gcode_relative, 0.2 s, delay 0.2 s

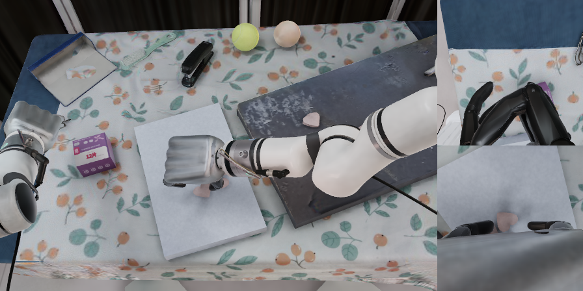R 333 118 60, -9 1 -100, 9 100 0, 45, tips -14 92 126, -24 130 141, -27 82 85, -45 82 84, -55 84 62. L 371 417 105, -13 11 -99, 99 -2 -13, 51, tips 31 87 124, 48 130 135, 39 81 78, 58 80 75, 65 81 53. Camera 21 16 740, 50 8 -86, 4 -100 -7

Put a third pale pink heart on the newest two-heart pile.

T1 G91 G1 X1.1 Y-2.0 Z-5.0 A-0.1 B0.7 C-1.8 S44.6
T2 G91 G1 X0.0 Y0.0 Z0.0 A0.0 B0.0 C0.0 S55.5
